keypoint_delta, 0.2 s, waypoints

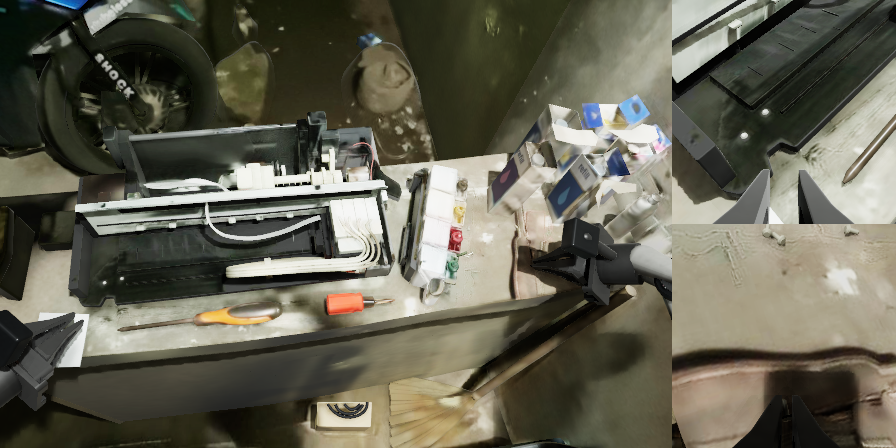R 362 688 300, -64 72 27, 26 -13 96, 4. L -296 654 184, 49 41 77, 79 17 -59, 12. Camera 713, 6 88 46, 100 -7 0

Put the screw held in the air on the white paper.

R491491496489487505485487496 L514481509511497491519503488
